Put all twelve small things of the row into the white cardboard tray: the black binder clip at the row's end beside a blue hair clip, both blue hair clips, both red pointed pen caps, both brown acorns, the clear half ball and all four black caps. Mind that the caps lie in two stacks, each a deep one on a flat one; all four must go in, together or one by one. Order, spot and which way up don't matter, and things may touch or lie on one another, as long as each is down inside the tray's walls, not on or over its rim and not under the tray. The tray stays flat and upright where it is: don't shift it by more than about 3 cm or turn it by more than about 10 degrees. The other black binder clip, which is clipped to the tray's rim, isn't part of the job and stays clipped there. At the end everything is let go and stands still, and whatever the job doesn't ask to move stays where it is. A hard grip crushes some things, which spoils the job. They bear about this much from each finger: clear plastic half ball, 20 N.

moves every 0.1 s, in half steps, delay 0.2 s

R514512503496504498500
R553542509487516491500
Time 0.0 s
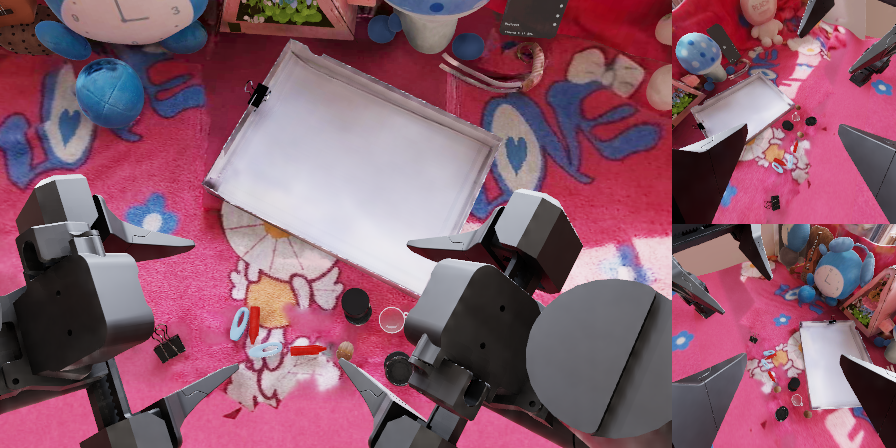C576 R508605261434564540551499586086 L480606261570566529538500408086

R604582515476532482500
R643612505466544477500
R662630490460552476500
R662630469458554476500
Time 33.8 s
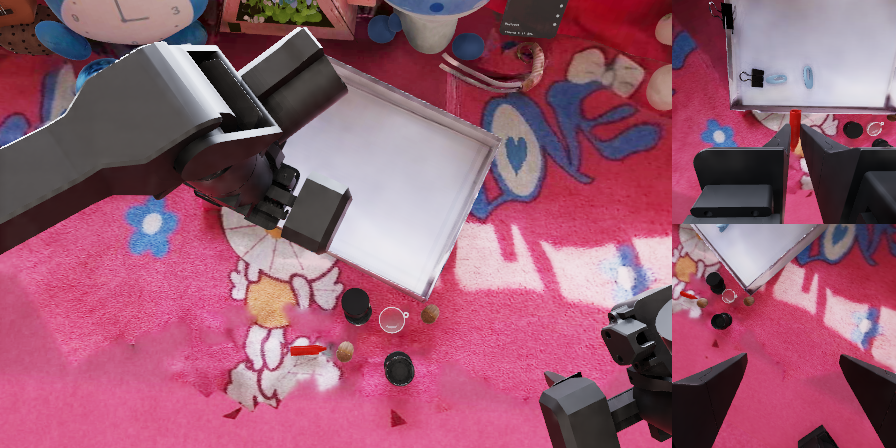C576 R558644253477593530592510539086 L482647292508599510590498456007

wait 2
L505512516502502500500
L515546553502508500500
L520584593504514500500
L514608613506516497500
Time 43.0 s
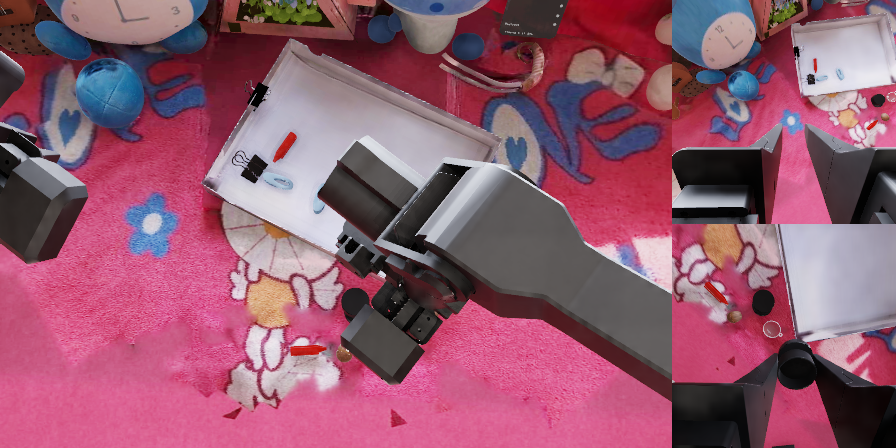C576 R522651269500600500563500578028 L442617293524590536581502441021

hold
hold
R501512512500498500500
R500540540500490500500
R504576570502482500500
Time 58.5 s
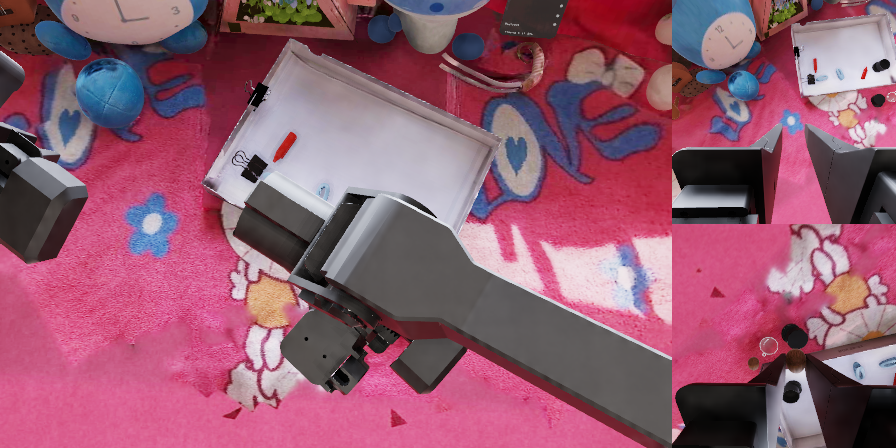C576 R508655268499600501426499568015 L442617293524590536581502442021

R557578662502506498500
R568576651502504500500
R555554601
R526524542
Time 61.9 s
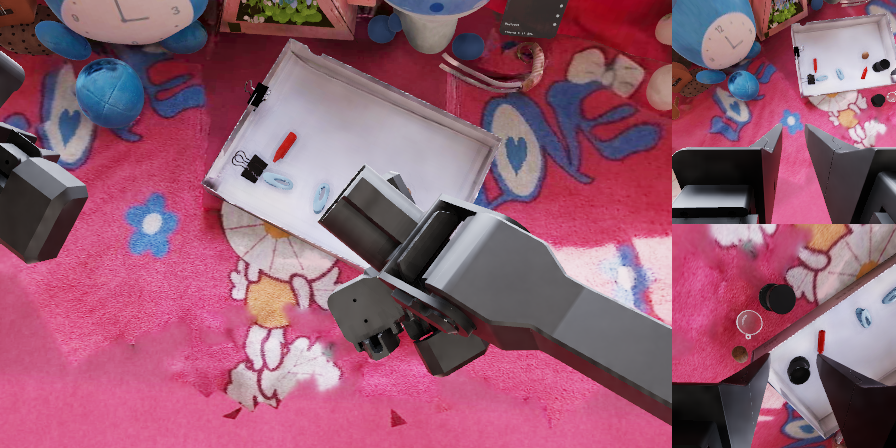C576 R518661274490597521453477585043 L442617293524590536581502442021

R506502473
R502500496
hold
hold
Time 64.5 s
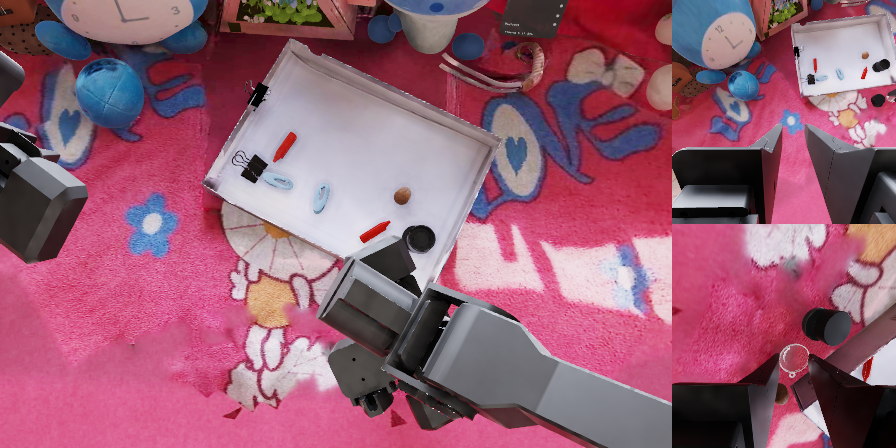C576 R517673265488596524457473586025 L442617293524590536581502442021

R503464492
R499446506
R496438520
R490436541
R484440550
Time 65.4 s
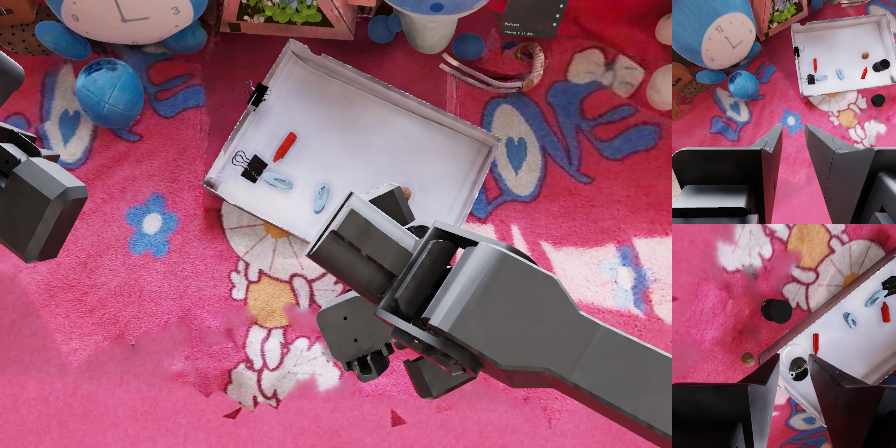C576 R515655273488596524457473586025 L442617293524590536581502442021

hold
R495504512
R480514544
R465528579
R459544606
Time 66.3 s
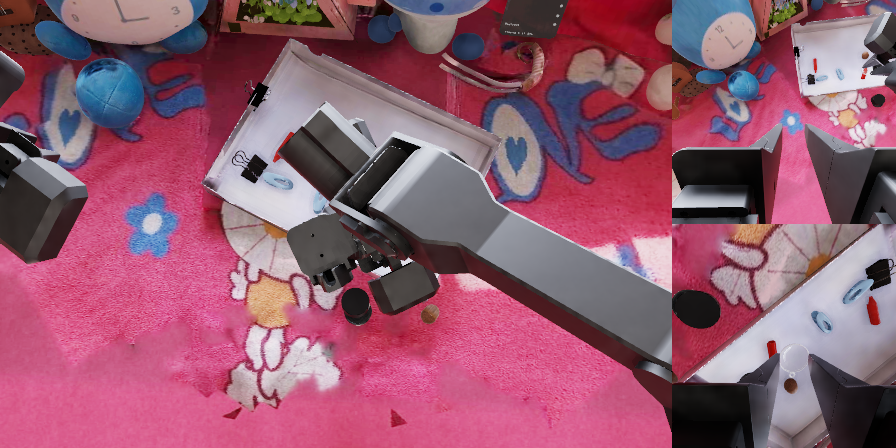C576 R508666295489597523457474587025 L442617293524590536581502442021

R499502506
hold
hold
hold
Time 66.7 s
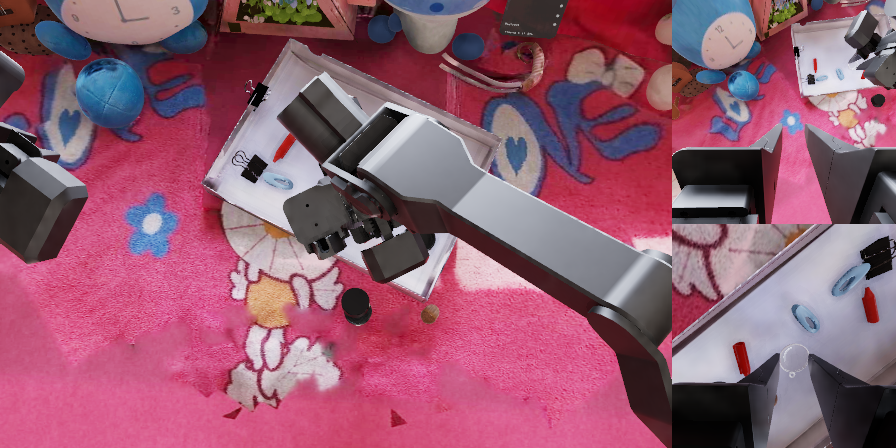C576 R507670300488597523457474587025 L442617293524590536581502442021

R498504500
R500512500
R500510498502500500515
R500504500502500500515
R502488498500500500509
R504474496
R504462480493488493513
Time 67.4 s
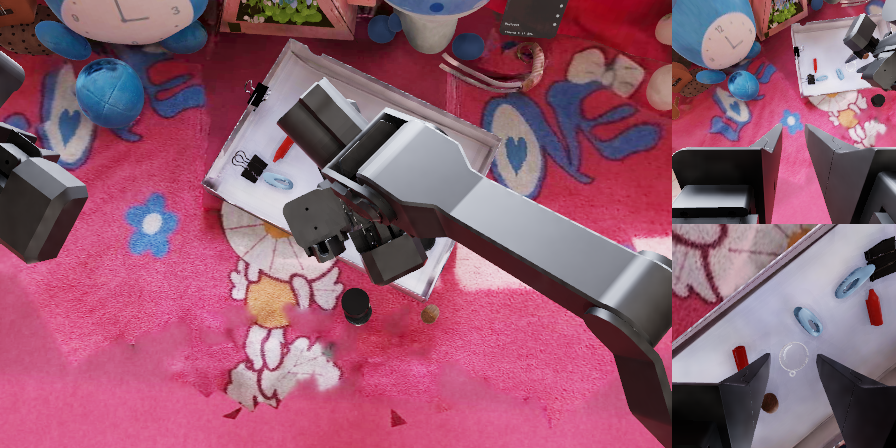C576 R506671300488596524457473586041 L442617293524590536581502442021

R505458465485476487513
R503456449481468486505
R503460442481466486500
R501476464489480491500
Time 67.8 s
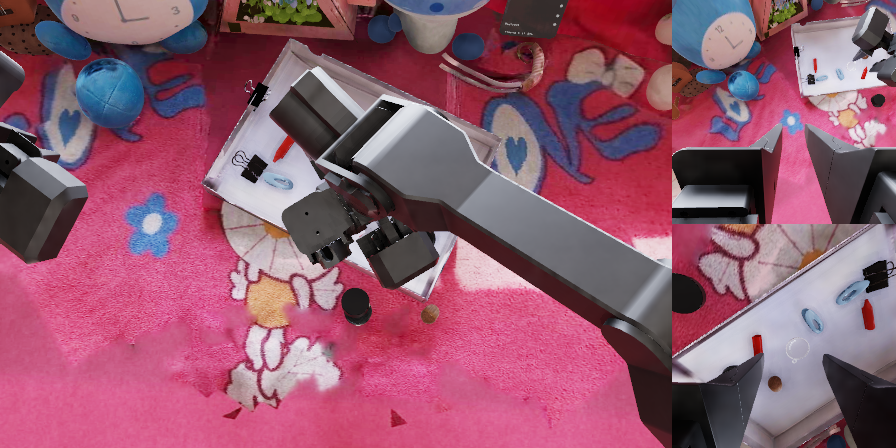C576 R507663296491598516447481583053 L442617293524590536581502442021

R501492488496494496500
hold
hold
hold
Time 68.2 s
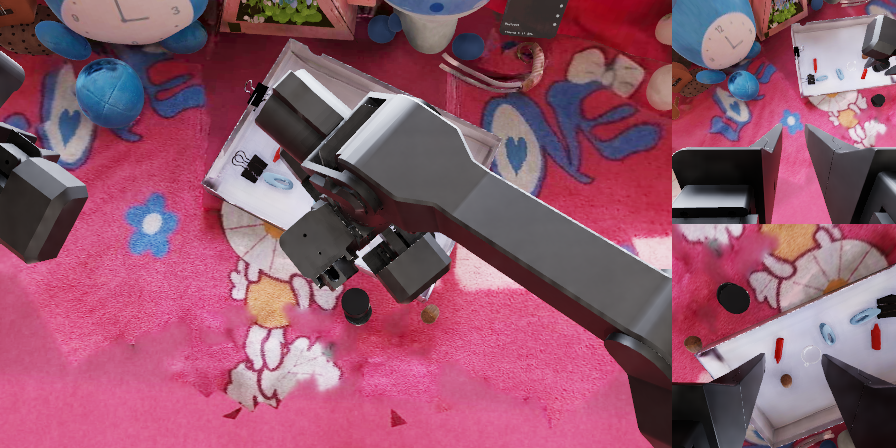C576 R507659290494599508437490577052 L442617293524590536581502442021

hold
R498506474498488498500
R495520418493466493500
R501532371489448489500
R506526387489454491500
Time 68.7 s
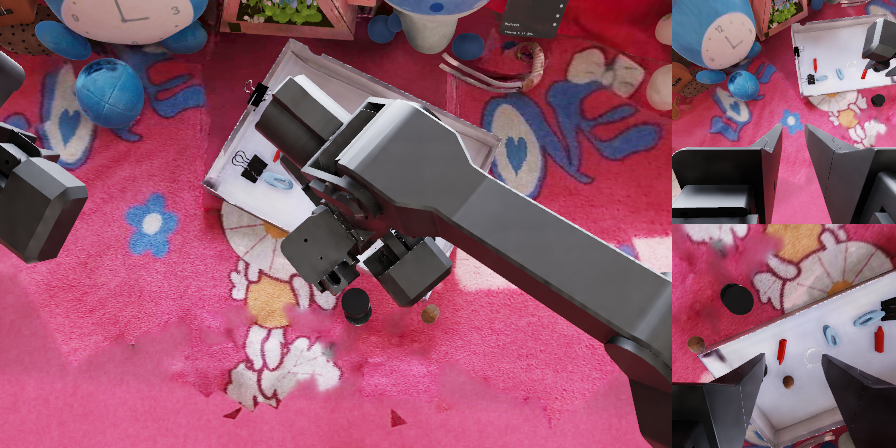C576 R507660286495600507433492574052 L442617293524590536581502442021

R505512445495478494500
R501502490
hold
hold
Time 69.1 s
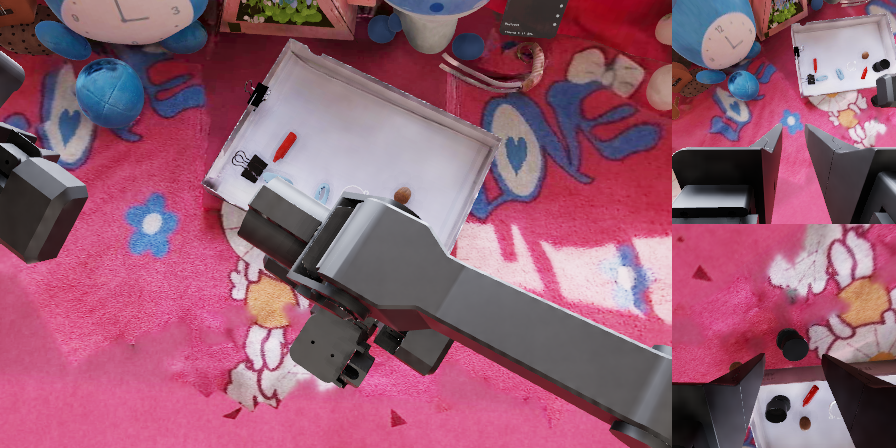C576 R507664269499600501417499555052 L442617293524590536581502442021

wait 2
R500510498
R500524498
R500532498
R500532498
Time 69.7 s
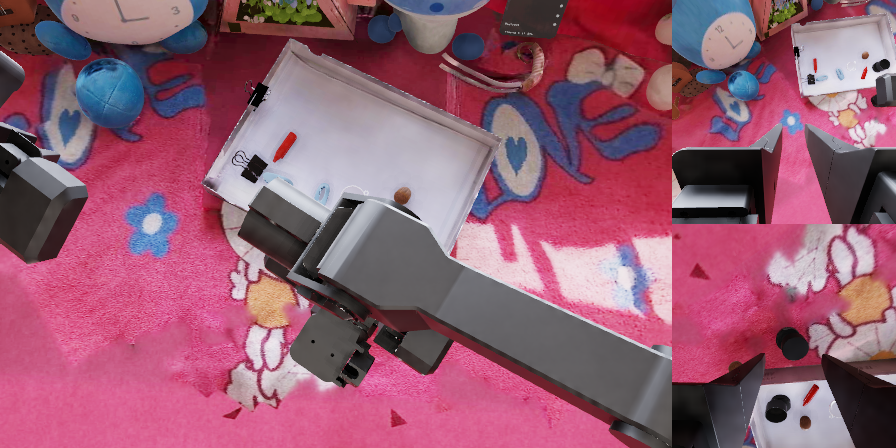C576 R507665269499600501417499555052 L442617293524590536581502442021

R500532500
R502532500
R500526500
R500520500
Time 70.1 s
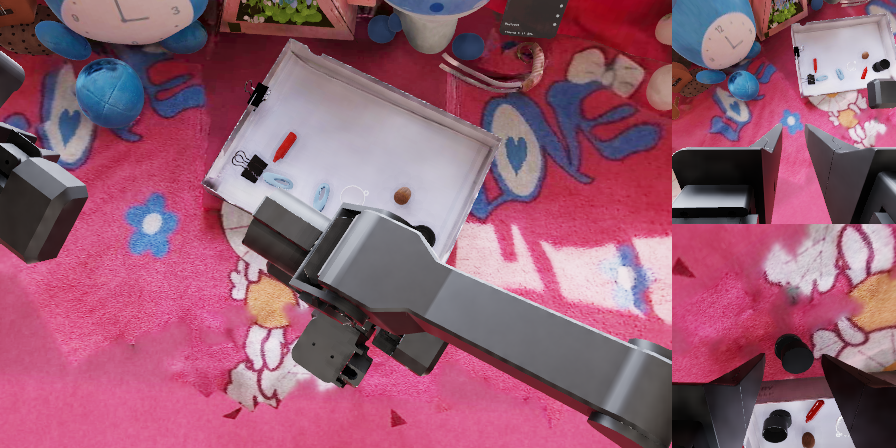C576 R507670269499600501417499555052 L442617293524590536581502442021

R500514500
R502510498498500500495
R500504500498500500495
R500502500500500500492
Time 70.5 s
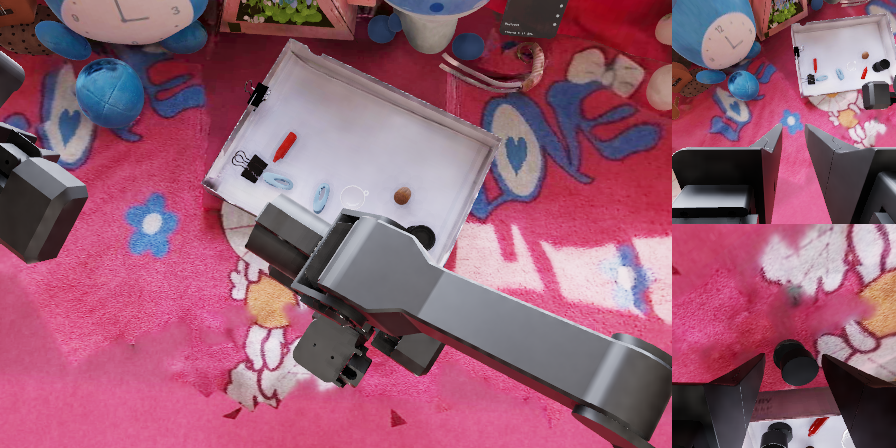C576 R507674269499600501417499555051 L442617293524590536581502442021

R500502500500500500492
R502502498500500500495
R502500500500500500492
R502500498500500500492
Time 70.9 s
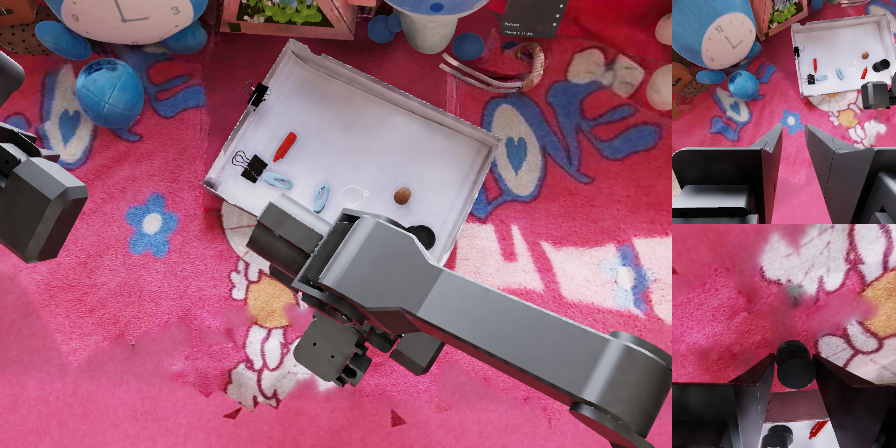C576 R507675269499600501417499556036 L442617293524590536581502442021

R500500500500500500492
R500500500500500500492
R498500500500500500495
R500500500500500500492
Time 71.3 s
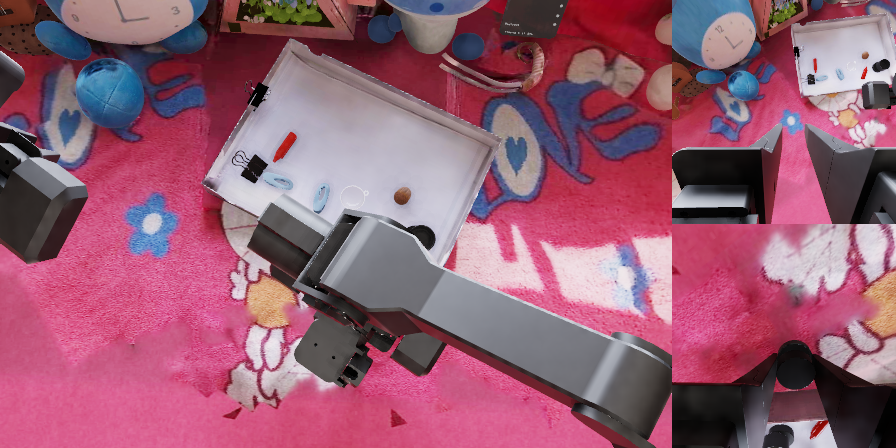C576 R507675269499600501417499556029 L442617293524590536581502442021

R500500502500500500495
R500500500500500500495
R500478500500500500506
R500458500
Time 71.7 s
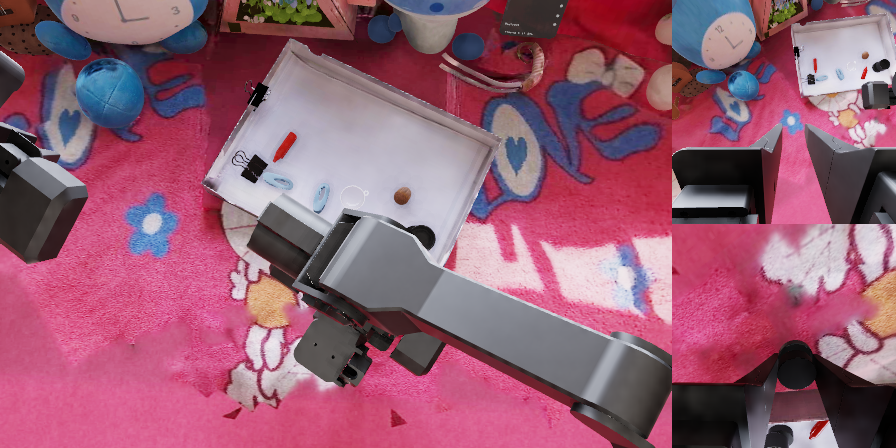C576 R507675269499600501417499556028 L442617293524590536581502442021

R507436513502484500500
R514426525502468500500
R526422548502458500500
R538424563502458500500
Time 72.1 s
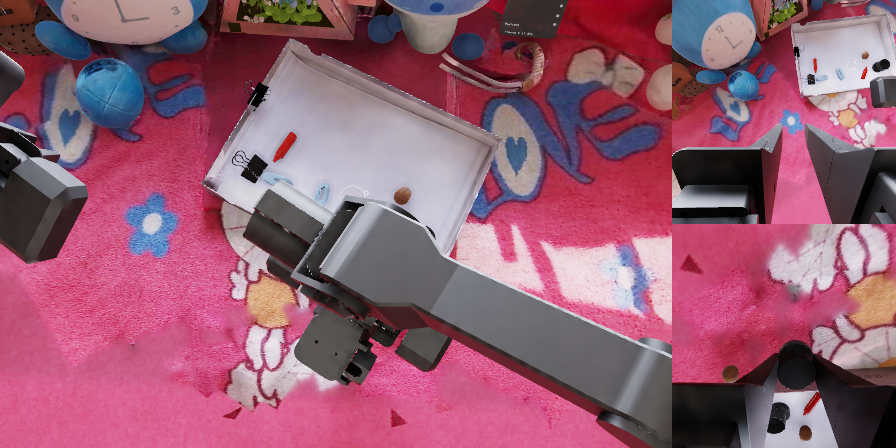C576 R508666270499600501413499550028 L442617293524590536581502442021

R545426572502470498500
R547430576502482498500
R528460546500494500500
R509488515
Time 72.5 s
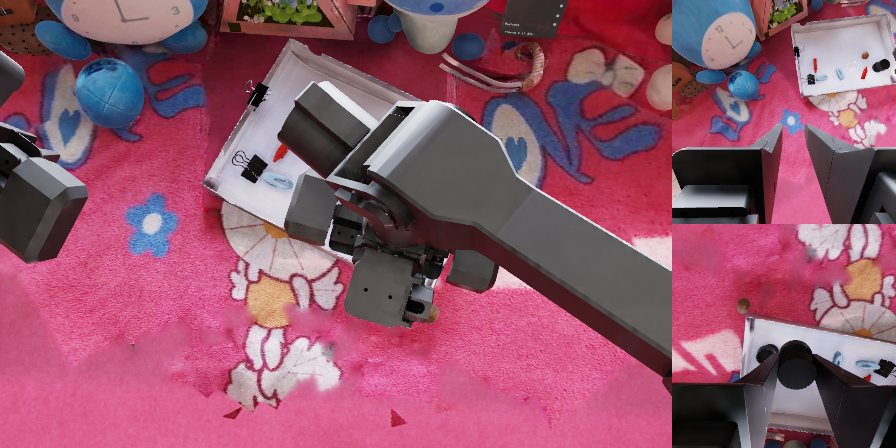C576 R515650283499600501404498528028 L442617293524590536581502442021

R498502498
hold
hold
hold
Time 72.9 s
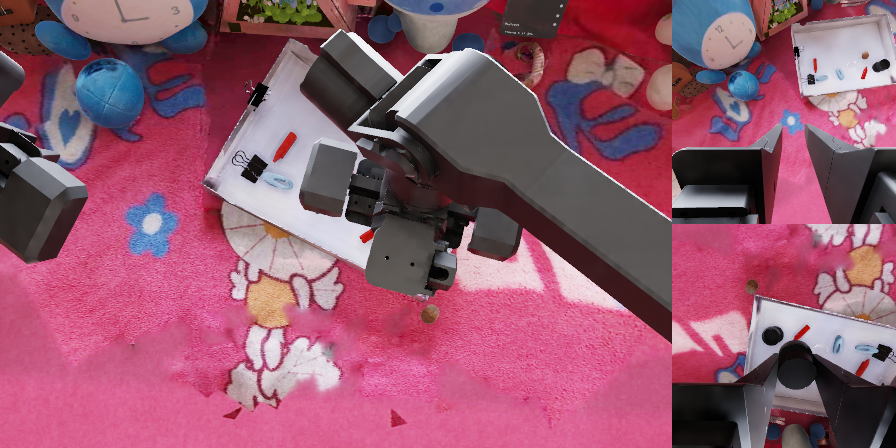C576 R517647287499600501403498526028 L442617293524590536581502442021

hold
R509530533
R541596601
R580650649502500498500
R583634623
R543564556
R507512511
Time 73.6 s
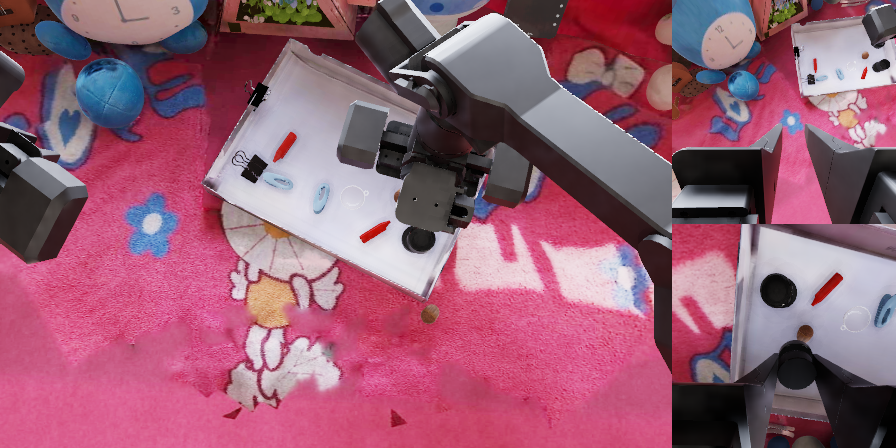C576 R528667307499600501403499526028 L442617293524590536581502442021

R496496500
hold
hold
hold
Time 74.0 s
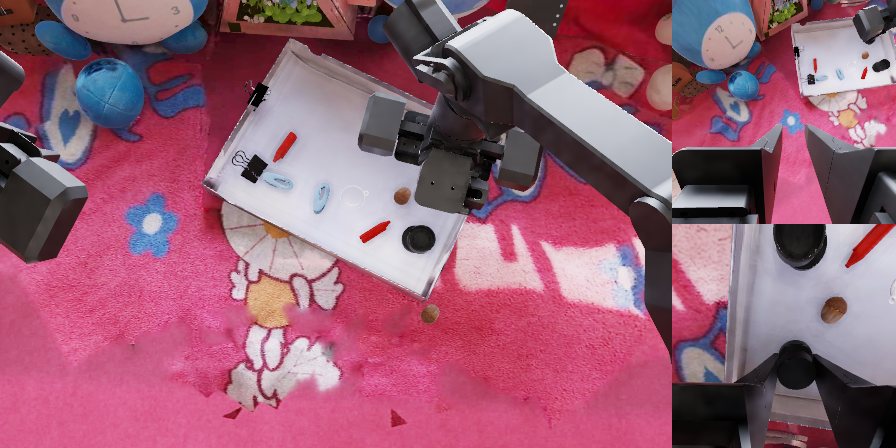C576 R531672310499600501403499526028 L442617293524590536581502442021

hold
R498506500
R500512500
R502510500500500500515
R502504500500500500515
R500490498498500498510
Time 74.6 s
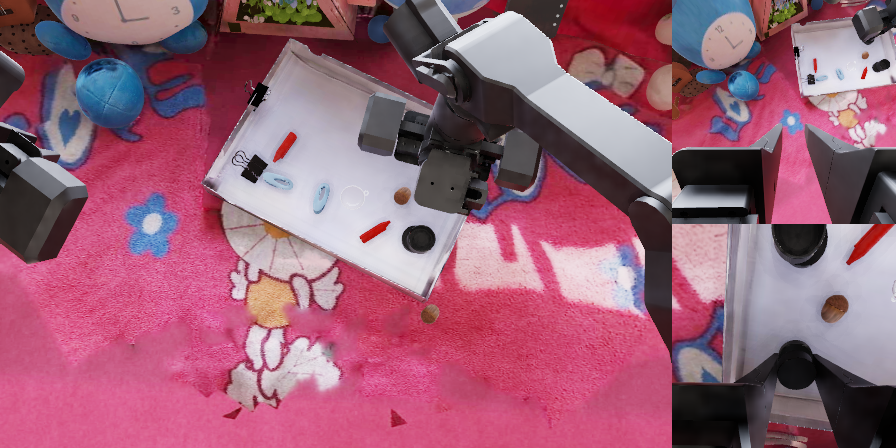C576 R531673310499600501403499526031 L442617293524590536581502442021

R500476498
R499464488510488499494
R500458476522476498495
R498458460526468498500
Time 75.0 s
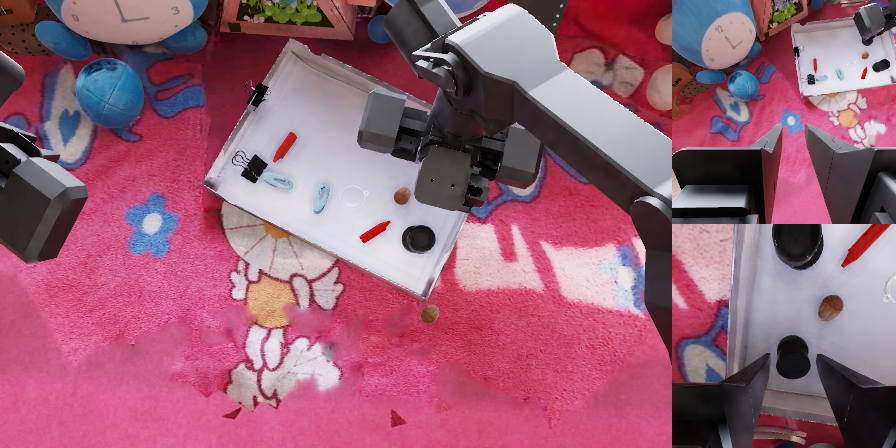C576 R531670310499600501403499525041 L442617293524590536581502442021

R498458450526468496500
R499476466516482497500
R501494490506494499500
R504502502
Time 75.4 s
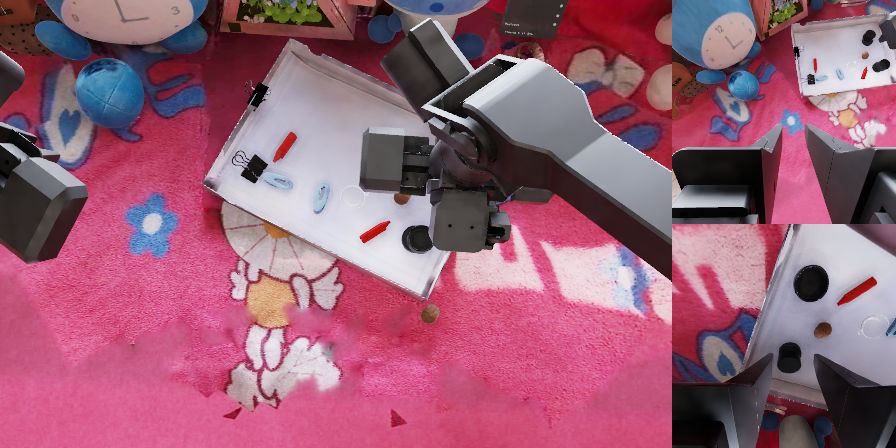C576 R530661302499599517400498505037 L442617293524590536581502442021

hold
hold
hold
hold
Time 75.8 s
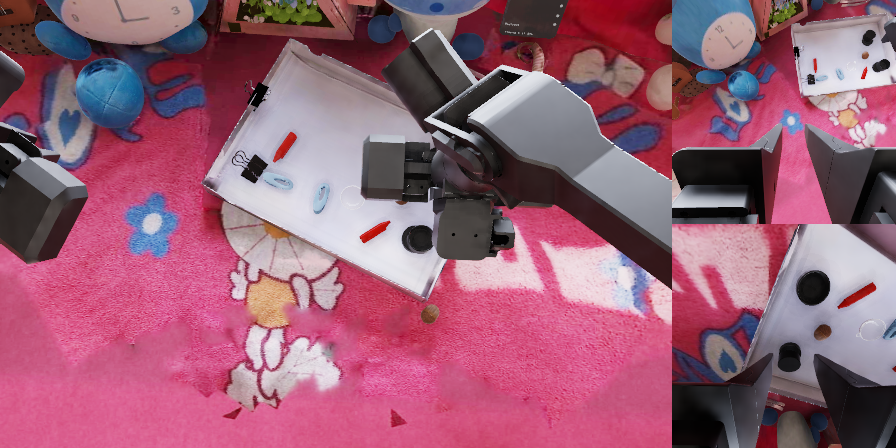C576 R530661302499598519400498504037 L442617293524590536581502442021

R497500490
R486498461502498500500
R479500424504494498500
R478504394506492497500
R485506381506490499500
R495510380508490499500
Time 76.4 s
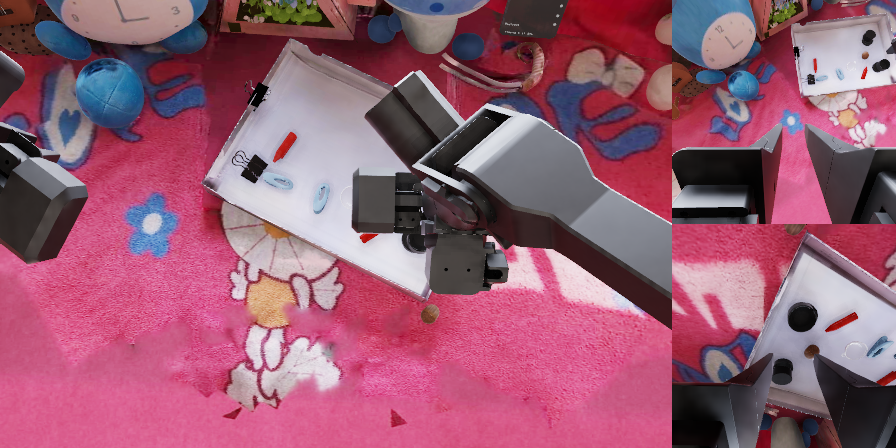C576 R527661292499598520400499501037 L442617293524590536581502442021

R506514389508492499500
R512514415506494501500
R509510449
R506504479
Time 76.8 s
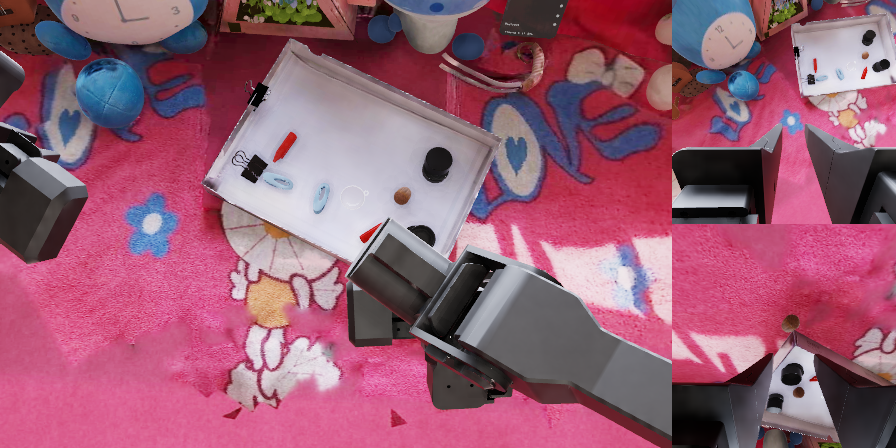C576 R527662269498597525400499494037 L442617293524590536581502442021

R502500496
hold
hold
hold
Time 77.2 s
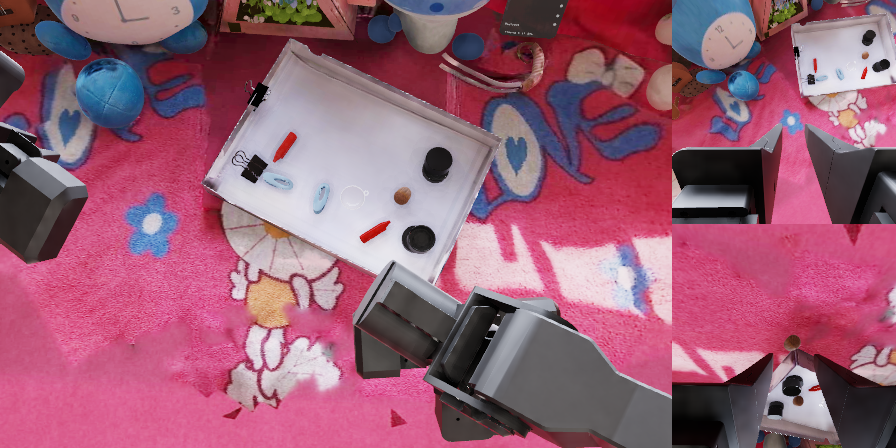C576 R528663265497597526400498493037 L442617293524590536581502442021

R498508502508512499500
R494514503514524499500
R494520503516532499500
R494520503516532501500
R497522506510518501500
R499526510504506500500
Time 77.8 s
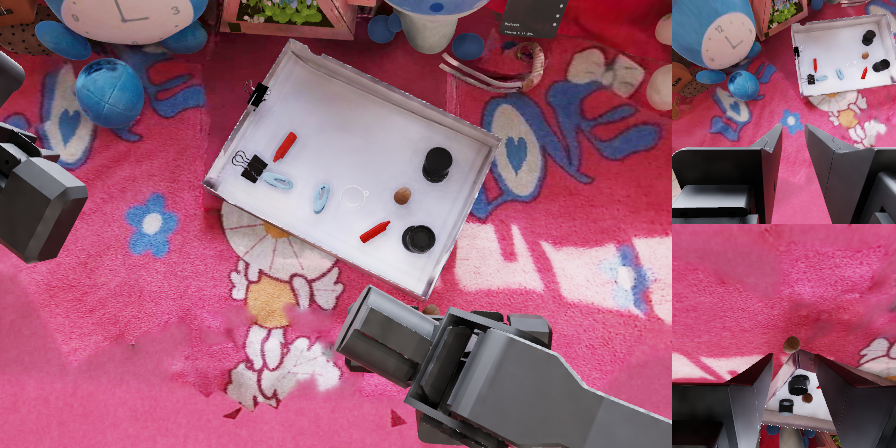C576 R527666265502594535400499509037 L442617293524590536581502442021

R503528512
R503528510
R503518508
R501512506
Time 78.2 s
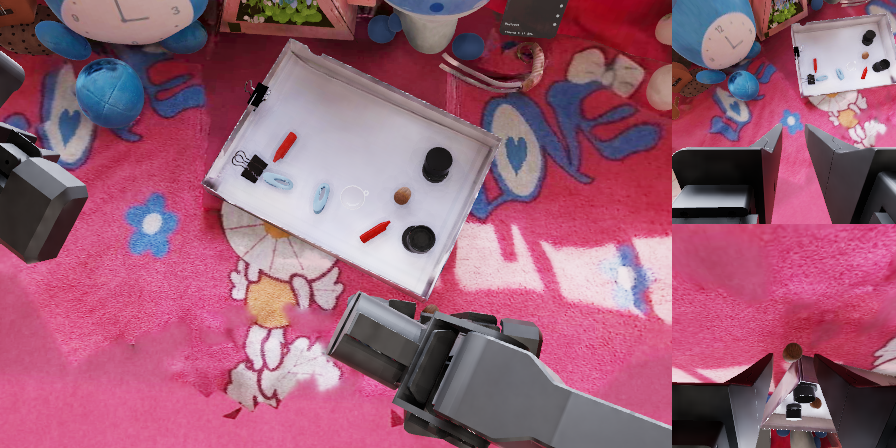C576 R527671267504593538401499515037 L442617293524590536581502442021

R500510504
R500508502500500500495
R500504500500500500495
R500502500500498500492
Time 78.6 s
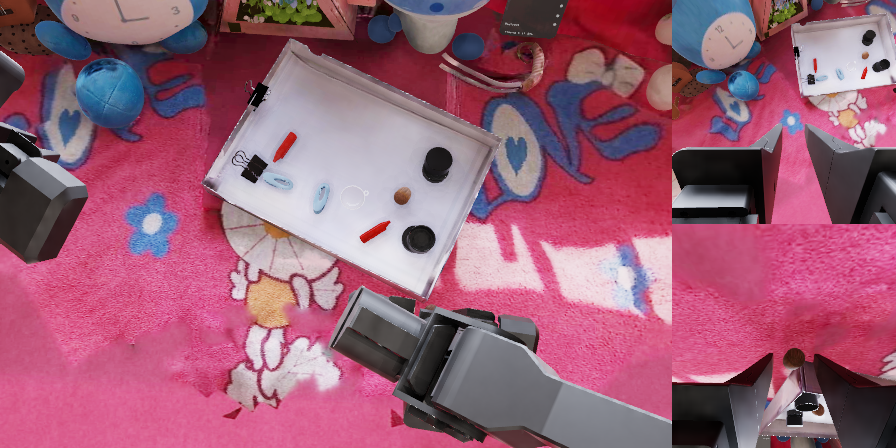C576 R527673268504593538401499515036 L442617293524590536581502442021

R500502500500500500492
R500500500500500500492
R498498500500500500492
R500500500500500500492
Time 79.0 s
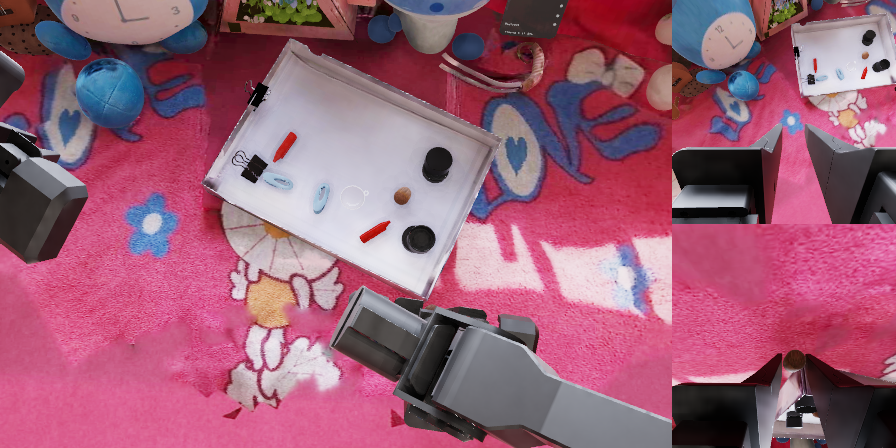C576 R527674268504592538401499515022 L442617293524590536581502442021

R500500500500500500492
R500502500500500500495
R500500500500500500495
R499470488500500500506
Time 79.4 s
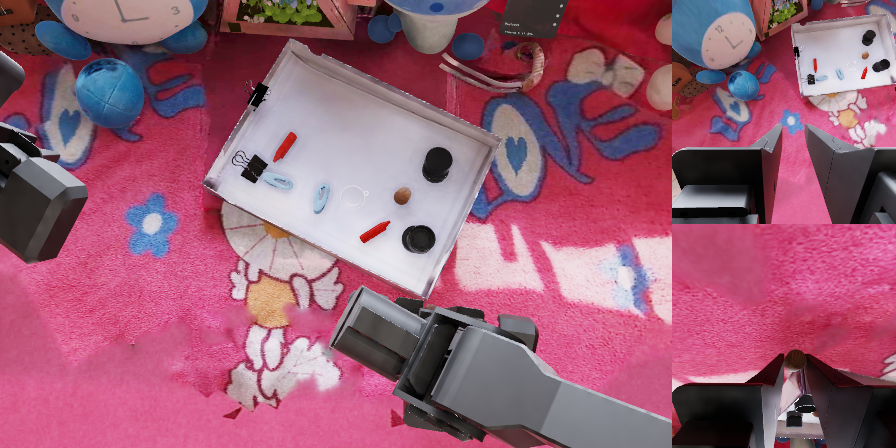C576 R527674268504592538401499515017 L442617293524590536581502442021

R496442476
R499414484500516500500
R504402498498532500500
R502396504500536500500
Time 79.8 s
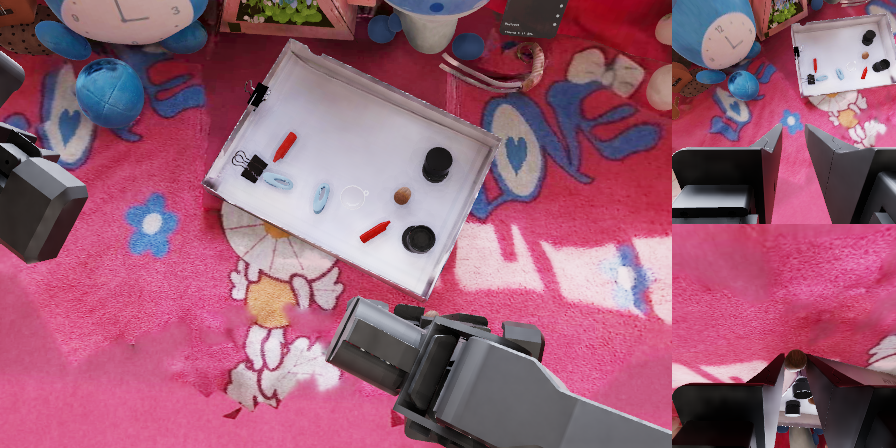C576 R527666265505593538401499516017 L442617293524590536581502442021

R504400500500532500500
R500442500500518502500
R502482500
hold
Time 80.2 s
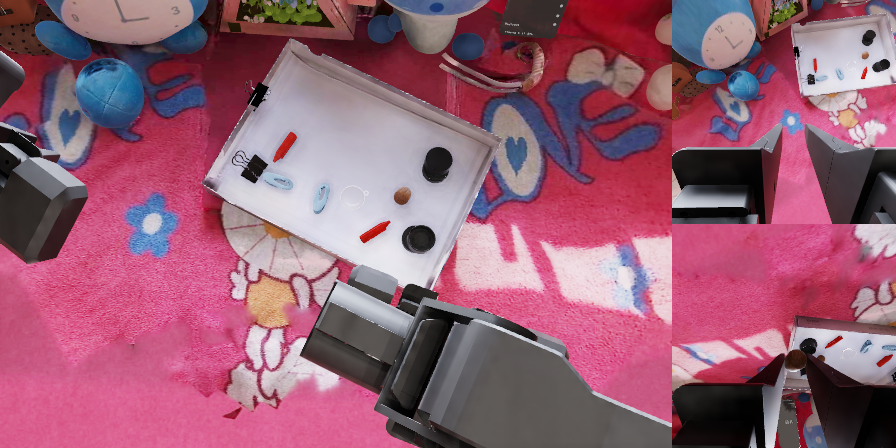C576 R527647265513592536407499537017 L442617293524590536581502442021

hold
hold
R496510518
R490536565
R493564619
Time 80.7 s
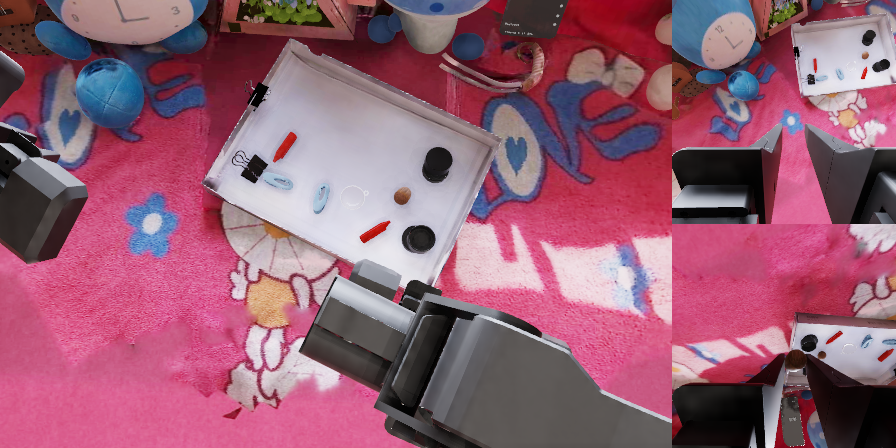C576 R527646266513593535408498538017 L442617293524590536581502442021

R508582652
R525578646502500498500
R525554602
R512524543
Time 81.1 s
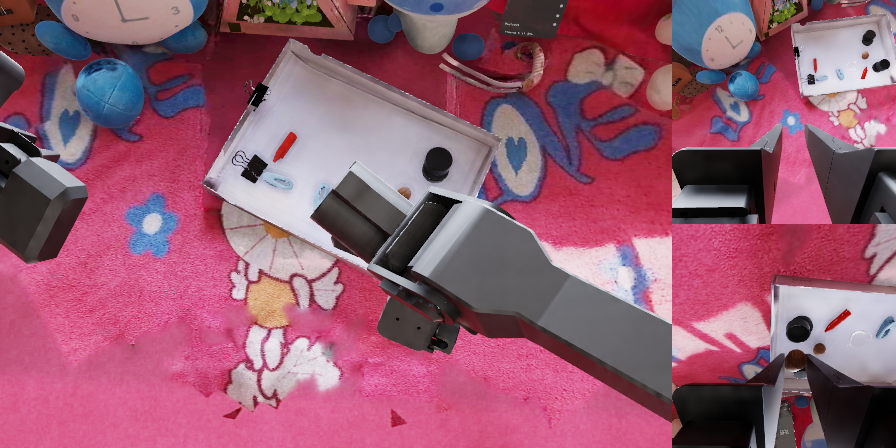C576 R528660289513593535408499538017 L442617293524590536581502442021

R499504510
hold
hold
hold
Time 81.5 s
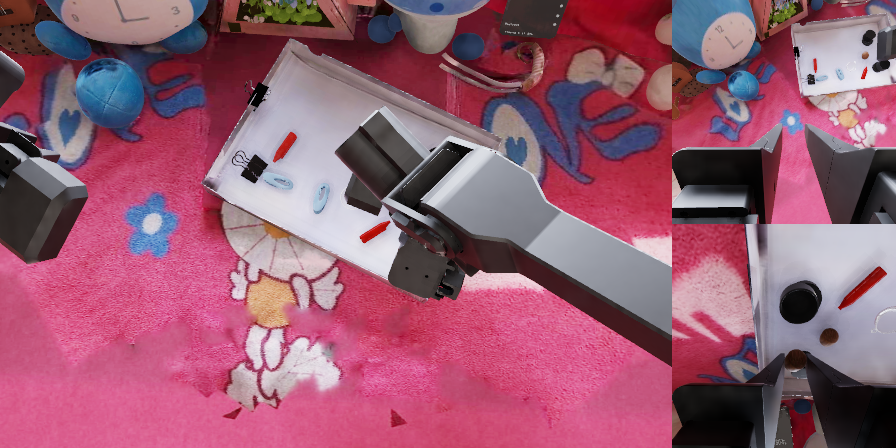C576 R530665298514593535407499538017 L442617293524590536581502442021

hold
R500512500
R500524500
R502532500
R500530500
R500530500
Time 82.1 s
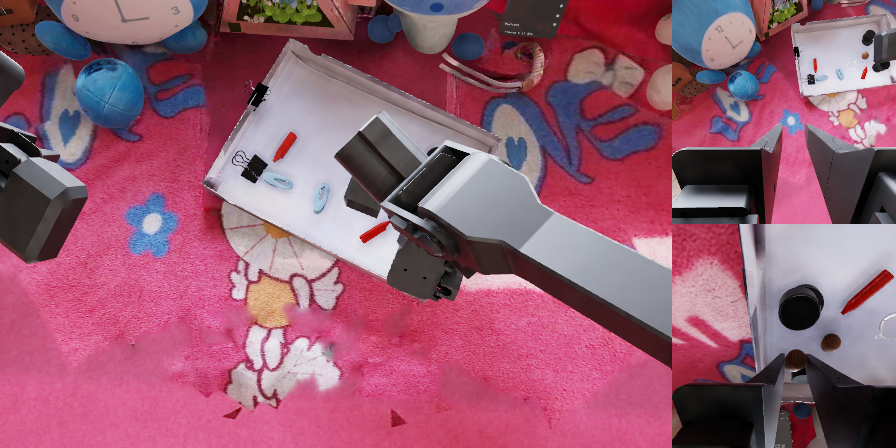C576 R530668298514593535407499538017 L442617293524590536581502442021

R500516500500500500514
R502506500500500500514
R499484494500500500508
R497468488
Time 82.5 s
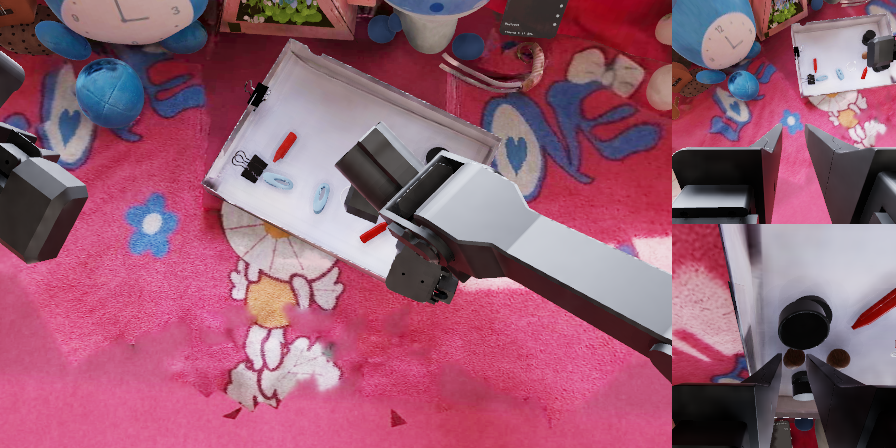C576 R530672298514593535407499538027 L442617293524590536581502442021

R505438484501508514500
R515418485502518526500
R536410475501524532500
R551412461499524532500
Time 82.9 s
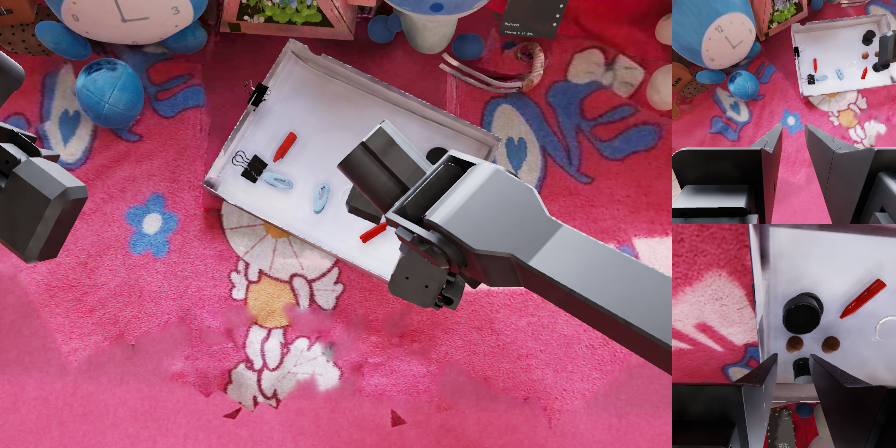C576 R530666296512593535408497539029 L442617293524590536581502442021

R562422452501524532500
R568432448501524532500
R571438445501524532500
R571436445501524532500
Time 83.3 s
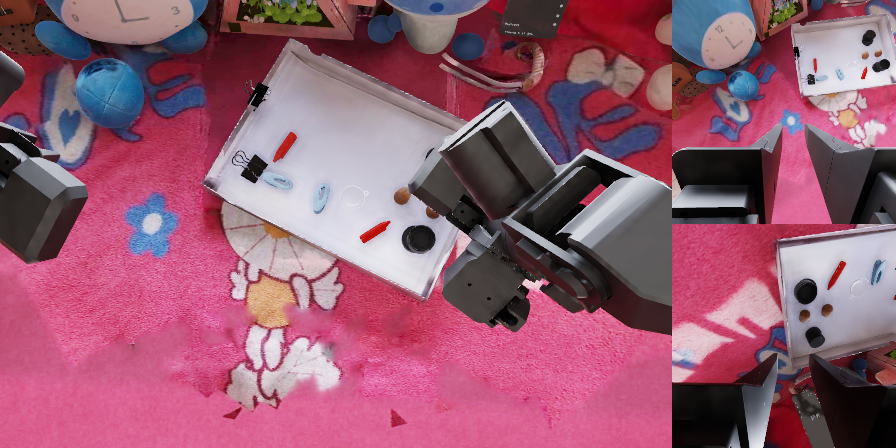C576 R541647288495593536421475556029 L442617293524590536581502442021

R541462468500514520500
R515488491501504506500
hold
hold
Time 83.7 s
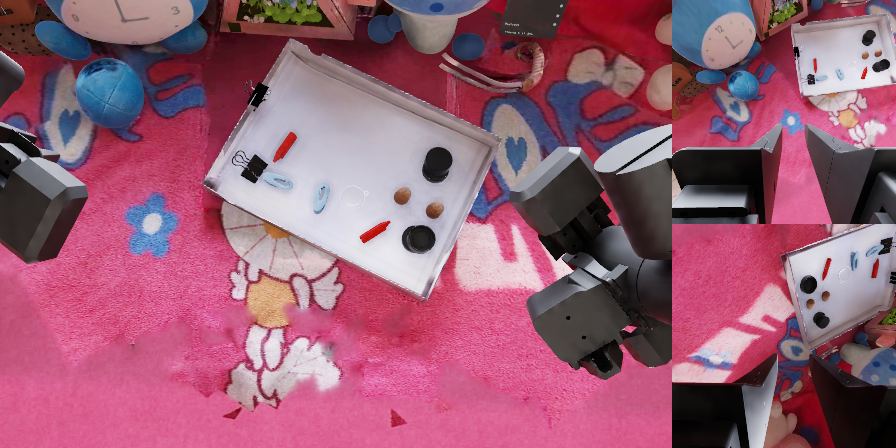C576 R551637280484591537435462566029 L442617293524590536581502442021

hold
hold
hold
hold
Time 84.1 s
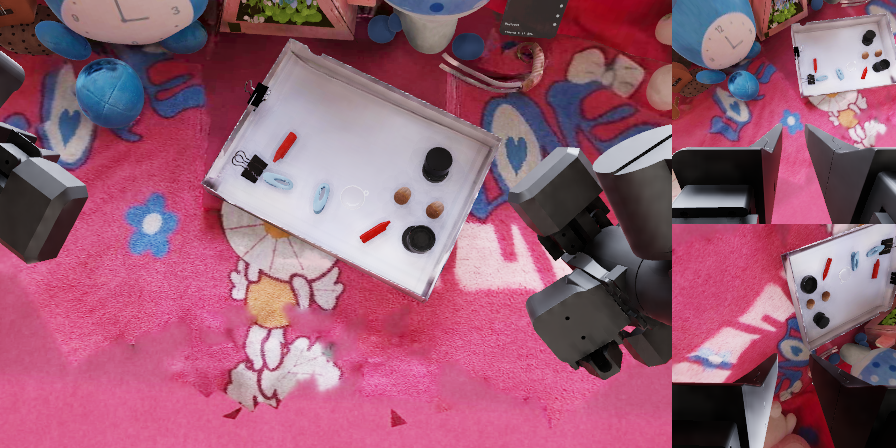C576 R551637280484591538435462565029 L442617293524590536581502442021

hold
hold
hold
hold
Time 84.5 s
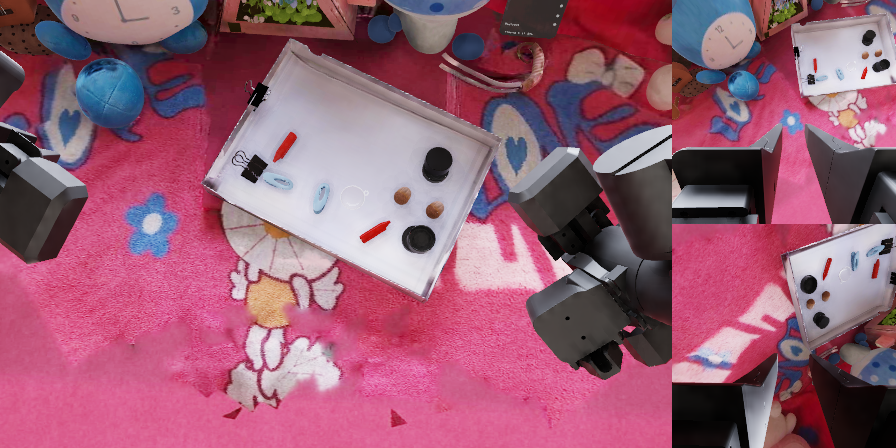C576 R551637280484591538434462565029 L442617293524590536581502442021

hold
hold
hold
hold
